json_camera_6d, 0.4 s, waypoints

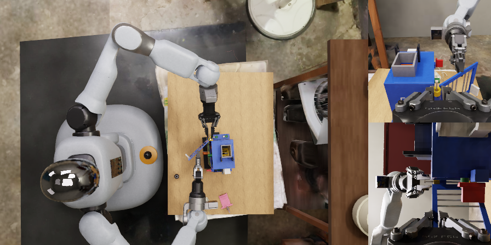R 61 133 1726, 2 -100 1, -3 1 100, 10. L 111 65 1718, 5 88 47, -100 7 -3, 14. Camera 1992, 2 -1 -100
{"right": {"position": [0.061, 0.133, 1.726], "rotation": [1.000, 0.019, 0.025, -0.025, 0.006, 1.000], "gripper": 0.010}, "left": {"position": [0.111, 0.065, 1.718], "rotation": [0.062, 0.470, -0.881, -0.997, 0.074, -0.030], "gripper": 0.014}}

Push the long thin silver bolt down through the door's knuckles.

{"right": {"position": [0.062, 0.134, 1.727], "rotation": [1.000, 0.019, 0.024, -0.024, 0.007, 1.000], "gripper": 0.021}, "left": {"position": [0.111, 0.065, 1.717], "rotation": [0.060, 0.470, -0.881, -0.997, 0.074, -0.029], "gripper": 0.015}}
